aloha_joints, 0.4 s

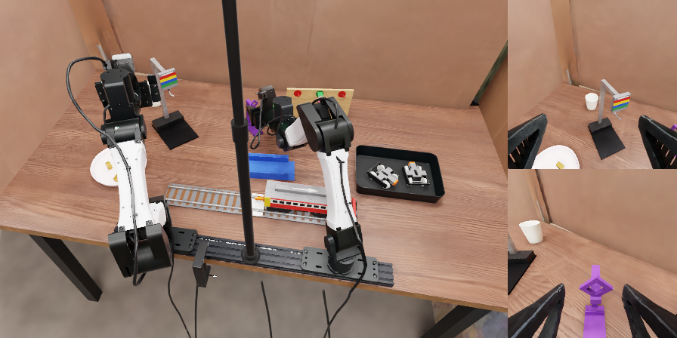R joints 29 126 66 47 -10 -2, 501 64 125, 75 64 -17, 64 -76 0, 55. L joints 24 34 50 -25 3 -1, 240 348 374, 92 36 -14, 37 -93 2, 89. Camera -472 -96 919, 65 11 -75, 17 -99 0
[0.411, 0.587, 0.877, -0.433, 0.048, -0.016, 1.00, 0.510, 2.196, 1.157, 0.825, -0.179, -0.037, 0.61]

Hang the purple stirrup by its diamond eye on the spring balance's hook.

[0.411, 0.587, 0.877, -0.433, 0.048, -0.016, 1.00, 0.515, 2.227, 1.204, 0.808, -0.170, -0.033, 0.60]
